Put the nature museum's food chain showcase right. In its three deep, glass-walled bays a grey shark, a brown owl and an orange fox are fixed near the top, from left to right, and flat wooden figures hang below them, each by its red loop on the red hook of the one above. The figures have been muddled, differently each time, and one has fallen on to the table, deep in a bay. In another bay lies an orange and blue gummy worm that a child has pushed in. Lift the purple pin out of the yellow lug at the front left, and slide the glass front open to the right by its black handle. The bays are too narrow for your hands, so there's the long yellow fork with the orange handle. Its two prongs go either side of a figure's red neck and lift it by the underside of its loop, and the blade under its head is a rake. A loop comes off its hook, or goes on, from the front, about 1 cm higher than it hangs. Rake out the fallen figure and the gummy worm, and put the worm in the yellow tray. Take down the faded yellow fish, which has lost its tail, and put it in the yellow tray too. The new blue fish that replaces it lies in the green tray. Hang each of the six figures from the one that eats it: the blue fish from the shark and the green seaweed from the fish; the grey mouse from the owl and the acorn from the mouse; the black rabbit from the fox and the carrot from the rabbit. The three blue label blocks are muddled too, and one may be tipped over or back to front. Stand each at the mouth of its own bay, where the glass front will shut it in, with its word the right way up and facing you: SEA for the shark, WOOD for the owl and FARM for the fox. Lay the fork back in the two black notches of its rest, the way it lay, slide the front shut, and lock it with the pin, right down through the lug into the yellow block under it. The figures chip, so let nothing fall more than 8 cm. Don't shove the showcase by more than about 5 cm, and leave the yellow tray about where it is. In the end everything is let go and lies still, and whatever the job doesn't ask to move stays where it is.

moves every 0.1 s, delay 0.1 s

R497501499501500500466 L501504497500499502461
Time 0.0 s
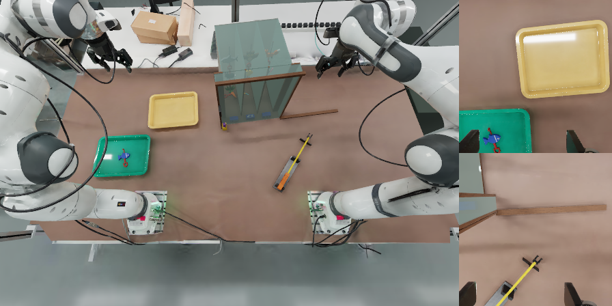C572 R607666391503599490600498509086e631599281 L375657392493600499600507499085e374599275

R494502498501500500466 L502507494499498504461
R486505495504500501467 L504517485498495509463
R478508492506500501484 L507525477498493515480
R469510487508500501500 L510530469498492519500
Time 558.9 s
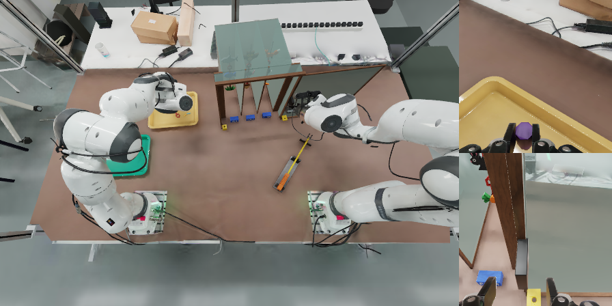C572 R581712386490572569599499515052e632597270 L400737419450564558575499566017e403616299

R497509515502501501472
R494503509502501501474
R492498505502501500490
R483496501
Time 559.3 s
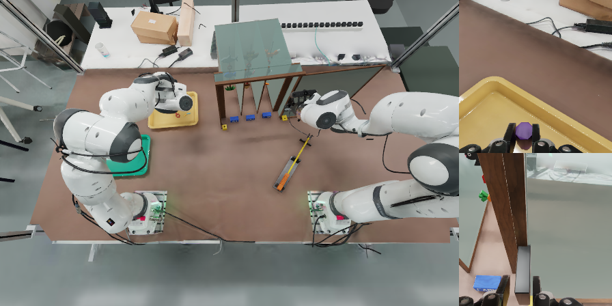C572 R579716390490572568599499515024e629598277 L400737419450564558575499566017e403616299

R475496499
R462496497
R452496495
R449496495
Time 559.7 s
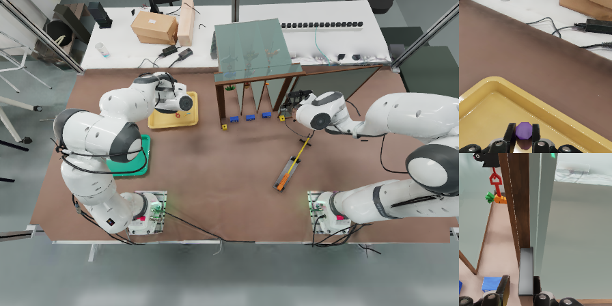C572 R572716390491572569599499514024e627599278 L400737419450564558575499566017e403616299

R447497494
R447497494
R449497494
R449497494
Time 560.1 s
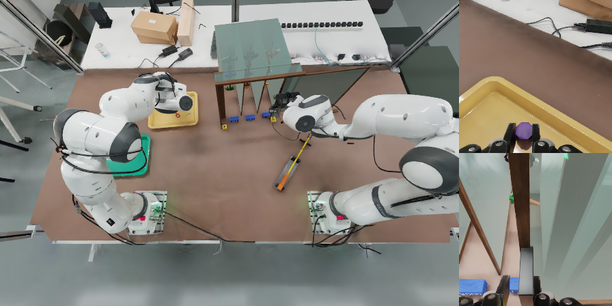C572 R557716387491572569599499514024e623600279 L400737419450564558575499566017e403616299

R449497494
R450497494
R449498494
R448498494
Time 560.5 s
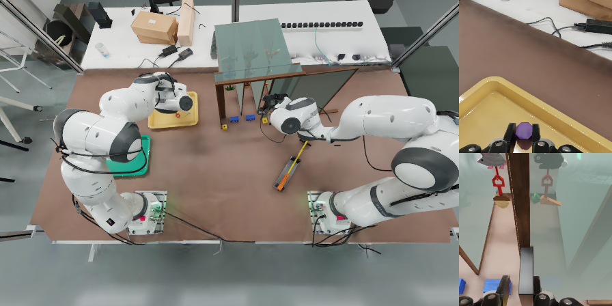C572 R544716386491572569599499514024e619601282 L400737419450564558575499566017e403616299

R449498494
R448498494
R447498494
R448498494e474511507
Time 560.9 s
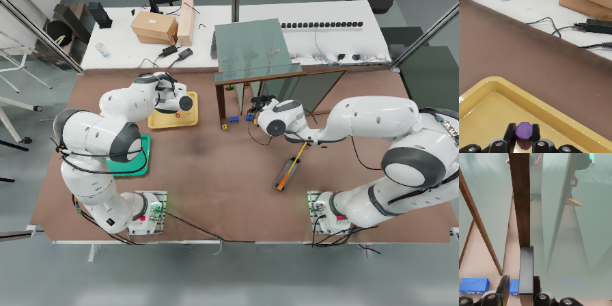C572 R530716384491571569599499514024e614604285 L400737419450564558575499566017e403616299

R447498494e472513506
R447498493
R449499494
R449499494
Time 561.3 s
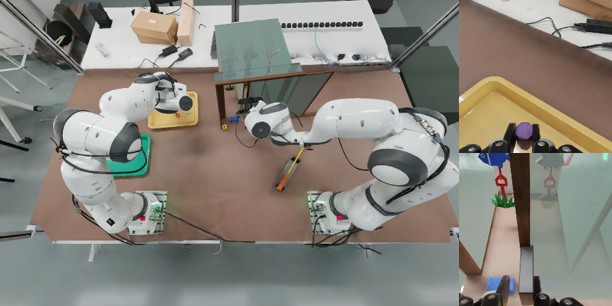C572 R516716381491571569599499514024e606607287 L400737419450564558575499566017e403616299

R449499495
R449499495
R448499495
R449499495
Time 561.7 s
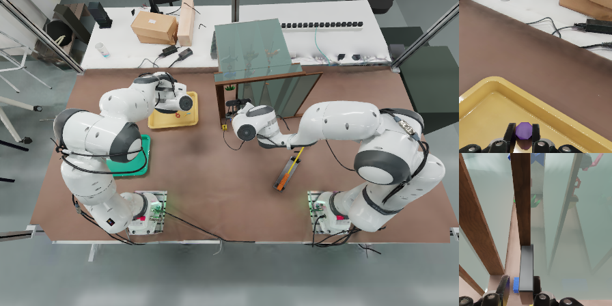C572 R502716379490571570599499515024e599611289 L400737419450564558575499566017e403616299

R457500496
R465500497
R472500498
R476500499
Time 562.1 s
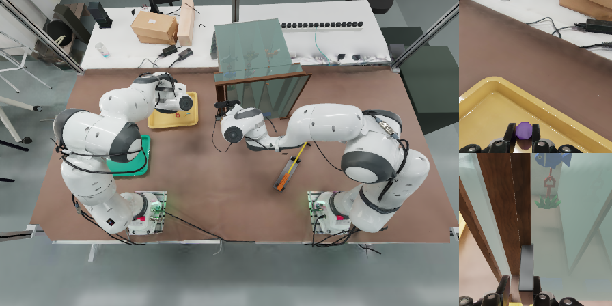C572 R490716378490571570599499515024e593616291 L400737419450564558575499566017e403616299

R479499499
R484499500
R486499500
R488499500
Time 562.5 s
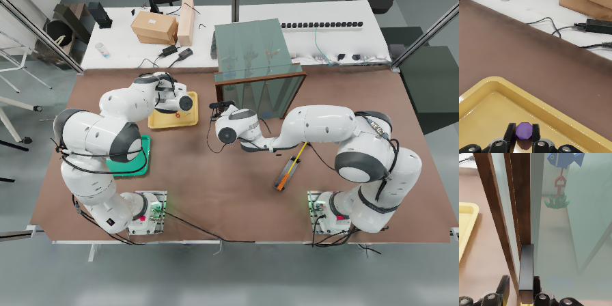C572 R485716377490571570599499515024e590619291 L400737419450564558575499566017e403616299

R488499500
R489498500
R490495501
R492491502500501500500
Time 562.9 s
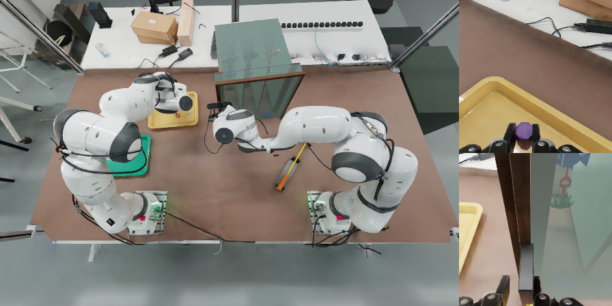C572 R482716376490571570599499515024e589620292 L400737419450564558575499566017e403616299

R494491502
R496491502
R497491502
R497491502
R497491502
R497491502
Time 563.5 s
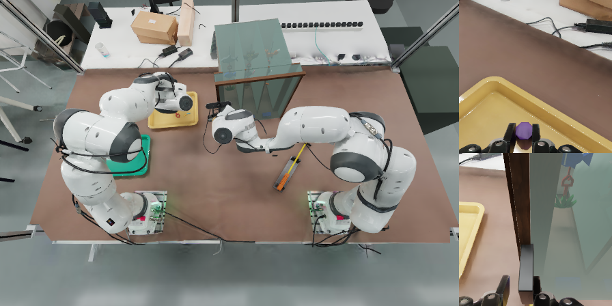C572 R481716376490571569599500515024e588621292 L400737419450564558575499566017e403616299

R497493502
R498495501
R499498501
hold
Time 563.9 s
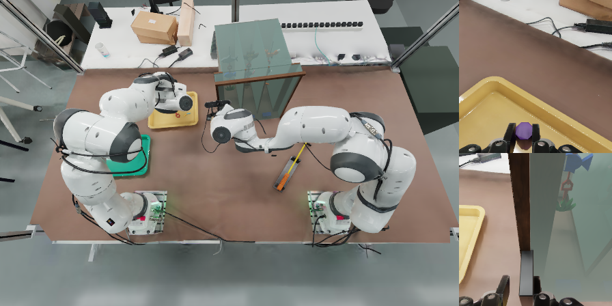C572 R480714377490571570599499514024e588621292 L400737419450564558575499566017e403616299

hold
hold
hold
R501500500500500500528
R501499499500500500528
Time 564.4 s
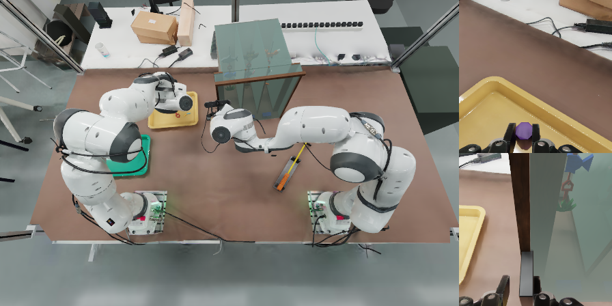C572 R480714377490571570599499514025e588621292 L400737419450564558575499566017e403616299

R502493489500500500526
R505488480500500500513
R511481471
R518475465
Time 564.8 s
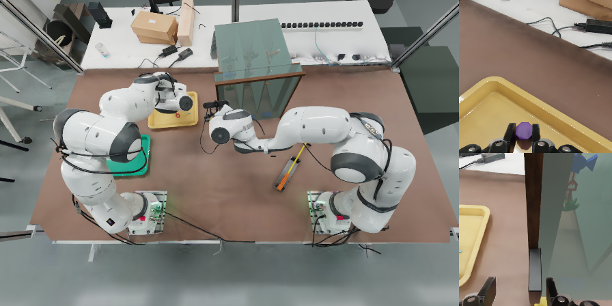C572 R478712374489571570599500515052e588620291 L400737419450564558575499566017e403616299

R536474469498501499500
R551476475497501498500
R560481483496501497500
R567484488495501498500 L502500498
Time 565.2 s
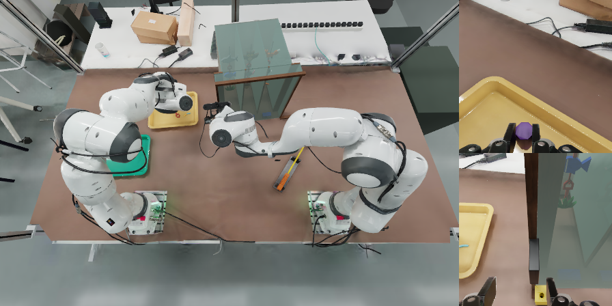C572 R483705368490573568599500515052e594614287 L400737419450564558575499566017e403616299

R568488490494500499500 L504500497500501500490
R569489490494500499500 L506500495
R556493490495500499500 L506500495
R556492488495500499500 L511500491500503500490
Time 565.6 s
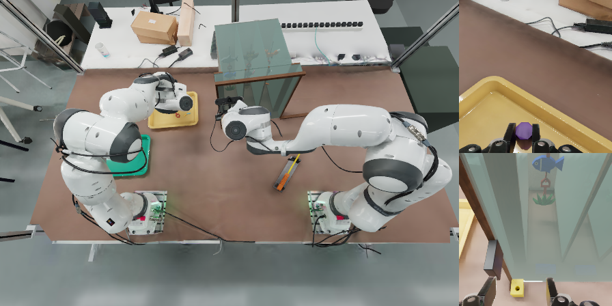C572 R495701369491576564599500515052e602608284 L400737419450564558576499565017e404616298

R556492487495500499500 L515500487500504500490
R561491488494500499500 L519500483500504500490
R553492489496501500500 L516499485501504500490
R556491490496501500500 L520497481501505500490
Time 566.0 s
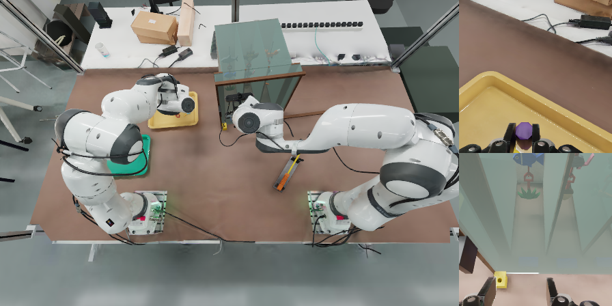C572 R506699368492580559599499515052e610603279 L405737417452565559577500563017e405616297

R558491489495501500500 L524496478502506500490
R562490489494501500500 L529496474502507499490
R554491491496501500500 L523496477502505499490
R555491491497501500500 L526496475502506499490
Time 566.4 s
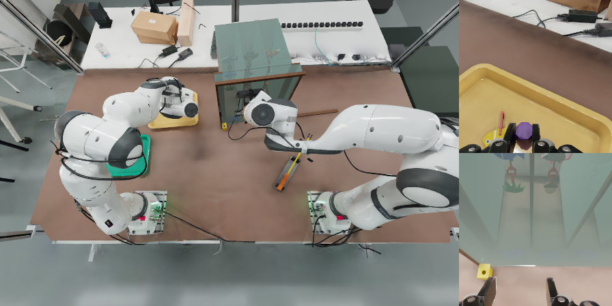C572 R518696368493583555599499515052e616600274 L412738413455565562581500559017e406615295

R557492490496501501500 L529495473502506499490
R561491490495501501500 L534495470502507499490
R553492491496501501500 L527495474502506500490
R540494490 L528494473503506500490
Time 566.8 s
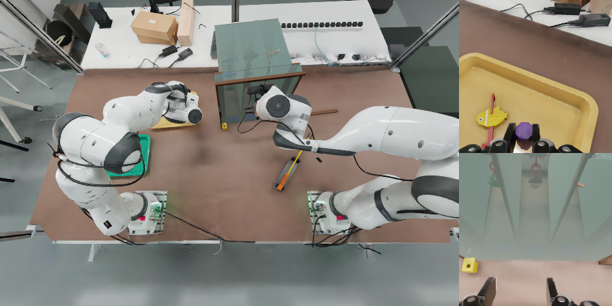C572 R531693369493586550599499515052e623597268 L423738405461565565585499552017e407613291

R527498489 L529494472503507500490
R519502489 L534495470502508500490
R516503490 L526495475502506500490
R515503492 L527494475503506500490
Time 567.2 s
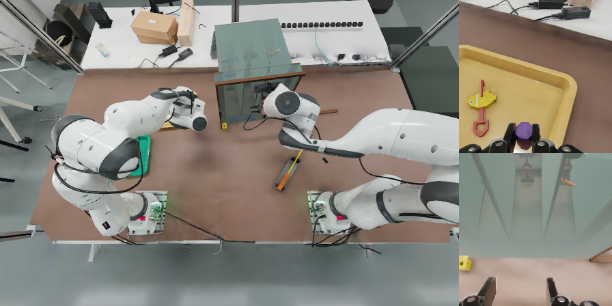C572 R534692368493587550599499515052e626597265 L432739399465565567589500547017e407612288

R513503493 L529494474503507499490
R508502494 L533494471503508499490
R503502496 L526494475503506499490
R499501498 L527494475503506500490
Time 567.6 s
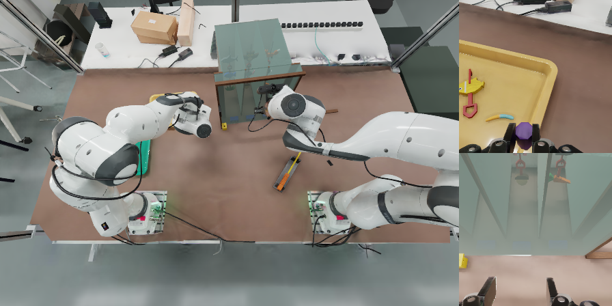C572 R538692366493587550599500514052e628596263 L442739392470565570592499540017e408611285

R497501500 L529494474503506499490
R497501501 L534494471503508499490
R498501502 L526494476503506499490
R498501502 L527494476503506499490
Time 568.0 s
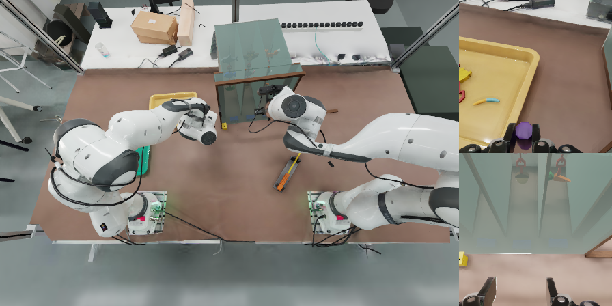C572 R538692365493587549599500515052e629596262 L451739385475565571594499534017e409610282

R498501502 L529494475503507499490
R498501502 L534494473503508499490
R498501502 L527494478503506499490
R498501502 L528494477503506499490
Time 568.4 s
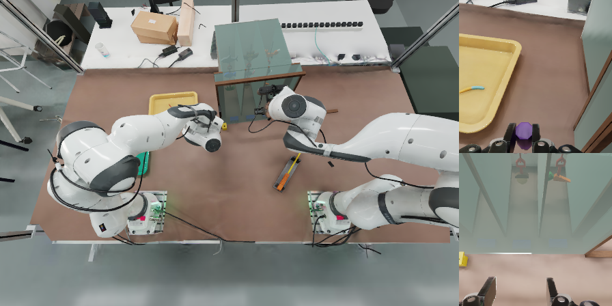C572 R538692365493587549599500515052e629596262 L461739378481566573596499527017e411610280

R498501502 L530494476503507499490
R498501502 L535494473503508499490
R498501502 L528493479503506499490
R498501502 L531495486504506499490
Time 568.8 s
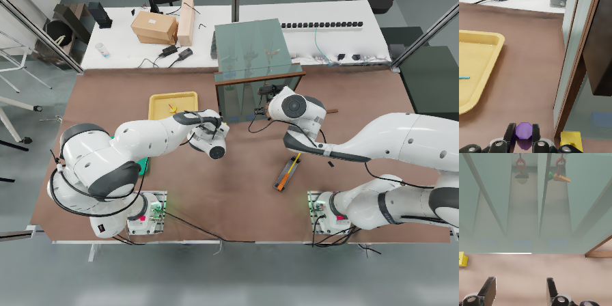C572 R538692365493587549599500515052e629596262 L471739371486566574598499520017e412610278

R498501502 L534497493504506499490
R498501502 L532501509503504499490
R498500502 L528505520503502499490
L521509524
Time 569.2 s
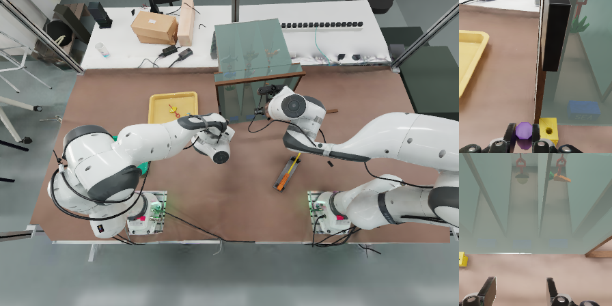C572 R538693366493587549599500515052e628596263 L480737369491565576599497515017e414611277

L517514525
L514515523
L513514522
L512512519
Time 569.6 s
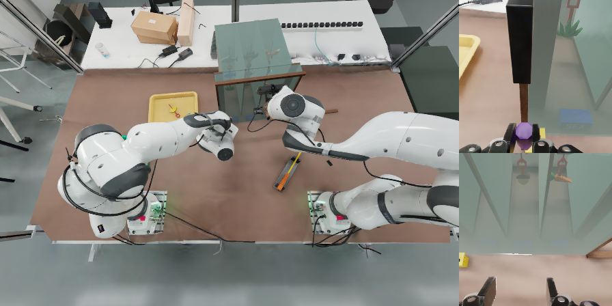C572 R538693366493587549599500515052e628596263 L483739373490564577599497515017e418614279

L510510514
L509512510
L507513507
L507515506
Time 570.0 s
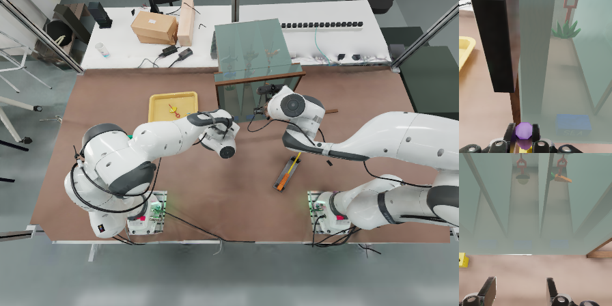C572 R538693366493587549599500515052e628596263 L484741376490563577599497515017e420616281

L506516506
L506514505
L505511505
L504508505
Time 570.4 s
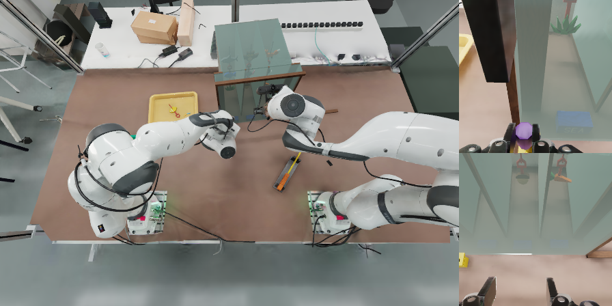C572 R538693366493587549599500514052e628596263 L484743377489563577599498515017e421618281

L504507505
L505506505
L505506505
L505506505
L504506504
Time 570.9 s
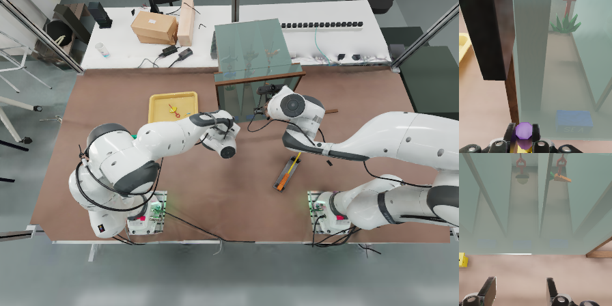C572 R538693366493587549599500514052e628596263 L485744377490564577599498515017e422618282

L503505503
L502503502
L502501500
L502499499
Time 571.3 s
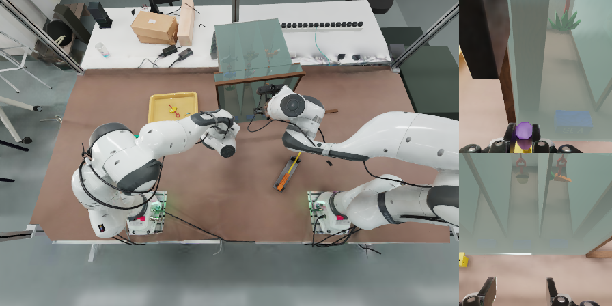C572 R538693366493587549599500514052e628596263 L485745378490564576599497515017e423619283

L501498499
L500498498
L500499498
L499499499
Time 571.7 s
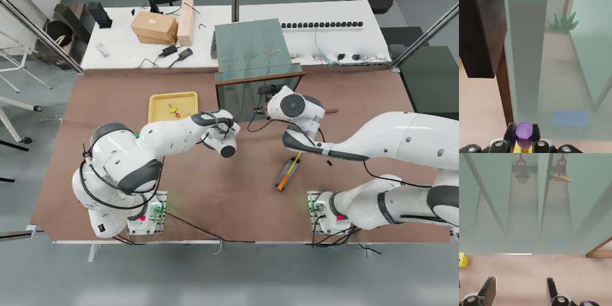C572 R538693366493587549599500514052e628596263 L486745378491564577599497514017e423619283

L499499499
L498499499
L498499500
L498499500
L498499499
L498499499
L499499499
L499499499
L499498499
L498498499
L498498499
L498500499
L497501499
L497502499
L497503499
L498504499500500501490
L499505500
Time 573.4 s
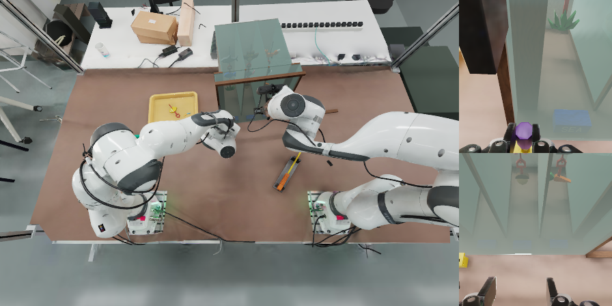C572 R538692366493587549599500514052e628596263 L485746378491564577599497514017e423619283

L499507500
L500509500500500502490
L500511500
L501514501
L501516502499500502490
L501516503
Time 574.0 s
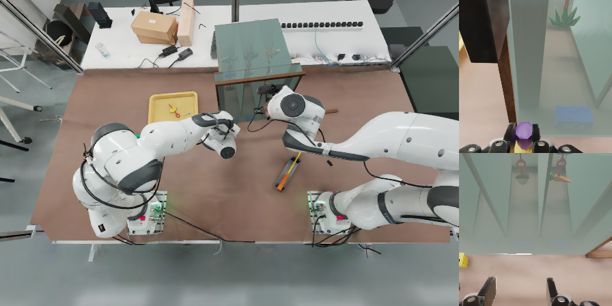C572 R538692366493587549599500514052e628596263 L485747377491564576599498514017e423620283

L501517503499500502490
L502519502
L502520502
L502521501499500503490
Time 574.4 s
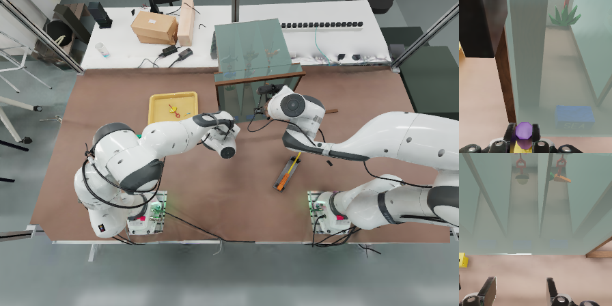C572 R538692366493587549599500514052e628596263 L485748378490564576599498514017e424620283

L501520501
L501517501
L501514502
L501511502
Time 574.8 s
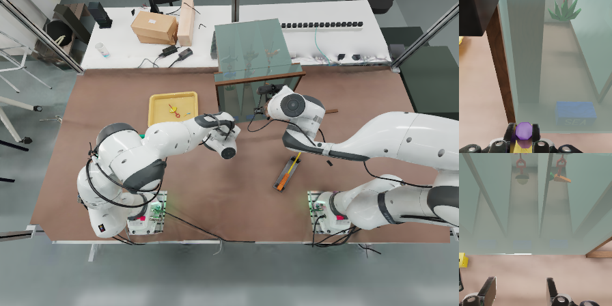C572 R538692366493587549599500514052e628596263 L485751377490564576599499514017e425622284

L500510502
L500509502
L500507501
L500504501
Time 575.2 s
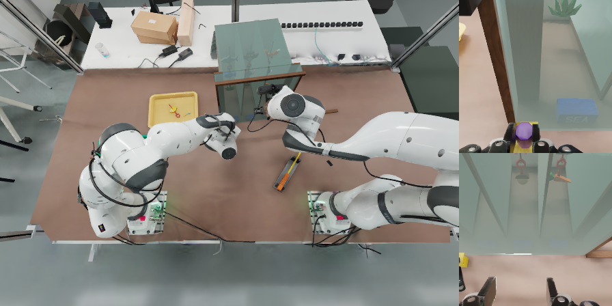C572 R538692366493587549599500514052e628596263 L485753378489564576599500513017e426623284

hold
hold
hold
L500500501499500500530
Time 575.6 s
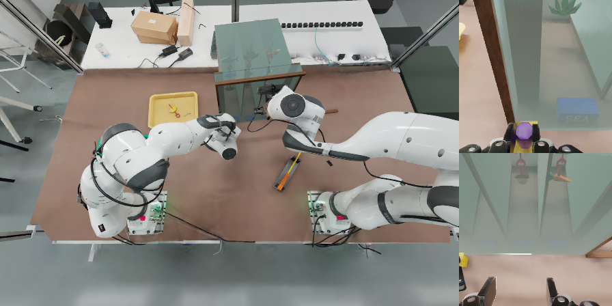C572 R538693366493587549599500514052e628596263 L485753378489564576599501514017e426624285

L500500501499500500530
L500500500500500500530
L501499500500500500519
L503498500500501500506
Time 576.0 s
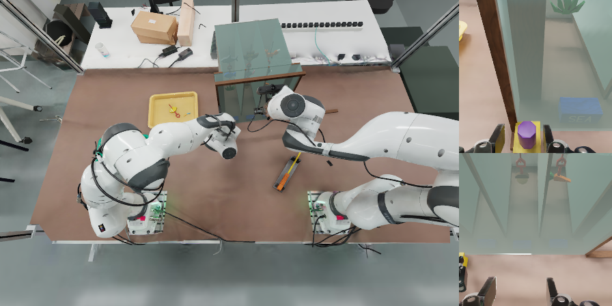C572 R538693366493587549599500514052e628596263 L485754378488564576599501514044e427624285

L503497499
L502497499
L501498498
L501498498
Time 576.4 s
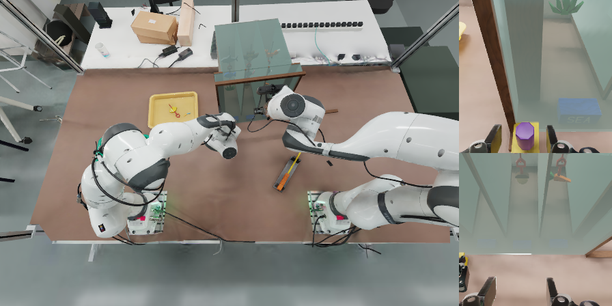C572 R538693366493587549599500514052e628596263 L485754378489564576599501514047e427624285

L501498498
L501498498
L501498498
L500498499
L500498499
L500498499
L499498499
L499495497
L499492495
L499483489
L499476482
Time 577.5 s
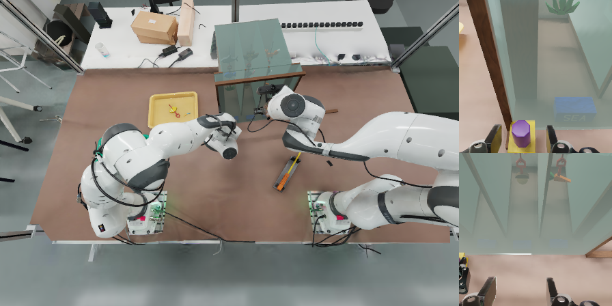C572 R538693366493587549599500514052e628596263 L487752377490564576599500513047e426623284

L493470473
L487465467
L472470464
L460477464
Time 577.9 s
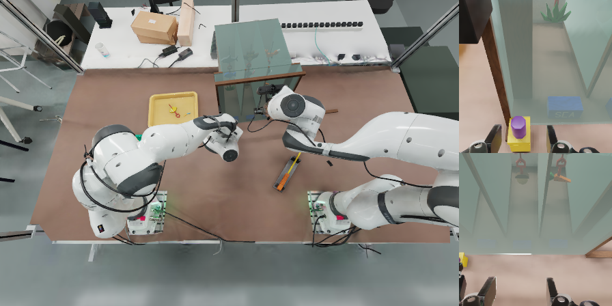C572 R538693366493587549599500514052e628596263 L488745372491564576599500512047e423618280

L453484466
L460489475
L465490480
L471491484503499499500
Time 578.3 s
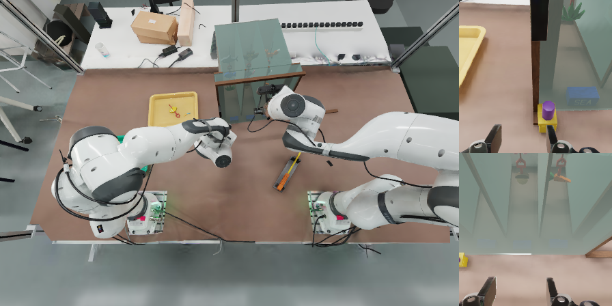C572 R538693366493587549599500514052e628596263 L478741363489566574599502513047e415611276

L474491486503499499500
L477491488504499499500
L480491490504500499500
L483490493504500499500
